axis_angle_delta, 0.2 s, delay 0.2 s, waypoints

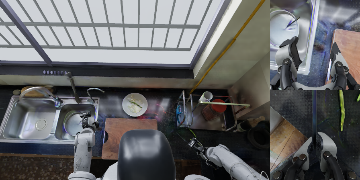R 212 -413 265, 16 16 -97, 74 -67 1, 5. L 385 329 340, 64 10 -76, 15 -99 0, 59. Camera 70 14 1516, 44 2 -90, 3 -100 -1

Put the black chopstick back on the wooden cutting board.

right position: 1.7 12.7 0.6; rotation: 0.13 0.01 -0.99 2.4; gripper: 0.1
left position: 0.0 0.0 0.0; rotation: 0.91 -0.42 0.07 0.3; gripper: 6.0
